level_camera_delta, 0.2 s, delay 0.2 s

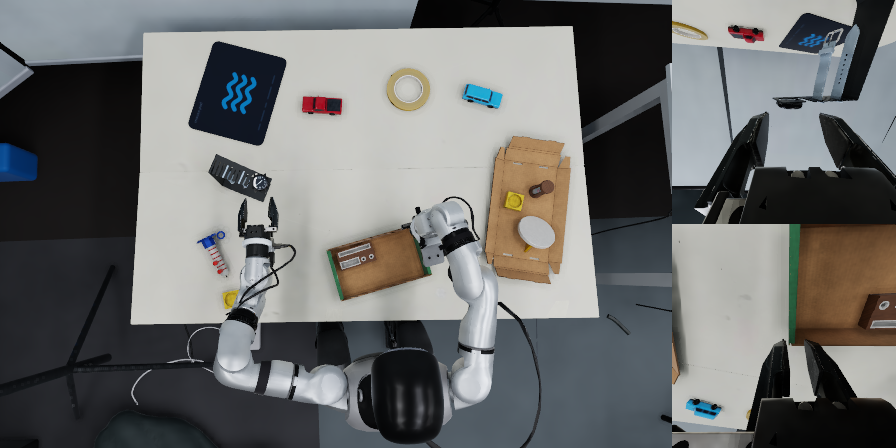R 201 1140 108, 3 100 1, -96 3 -27, 19. L -176 1034 162, -2 22 98, -100 8 -4, 55. Camera 1222, 0 99 11, 100 0 0

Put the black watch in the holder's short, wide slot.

R500500500500500500499 L504495508503499497499
